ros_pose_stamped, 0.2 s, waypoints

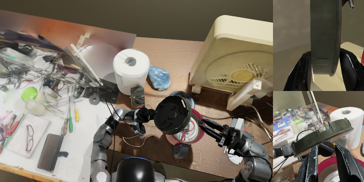R 216 -216 335, 54 84 -8, 81 -54 -24, 19. L 277 -69 228, -12 -71 70, -12 -68 -72, 30. Camera 41 2 937, 43 3 -90, 5 -100 0
right_pose: {position: {x: 0.2162, y: -0.2160, z: 0.3346}, orientation: {x: -0.683, y: -0.274, z: -0.550, w: 0.395}}
right_gripper: {position: 0.0186}
left_pose: {position: {x: 0.2773, y: -0.0693, z: 0.2284}, orientation: {x: -0.032, y: -0.389, z: 0.917, w: 0.081}}
left_gripper: {position: 0.0299}

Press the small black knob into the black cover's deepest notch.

right_pose: {position: {x: 0.2165, y: -0.2166, z: 0.3344}, orientation: {x: -0.683, y: -0.272, z: -0.550, w: 0.395}}
right_gripper: {position: 0.0000}
left_pose: {position: {x: 0.2755, y: -0.0709, z: 0.2294}, orientation: {x: -0.033, y: -0.388, z: 0.917, w: 0.086}}
left_gripper: {position: 0.0000}
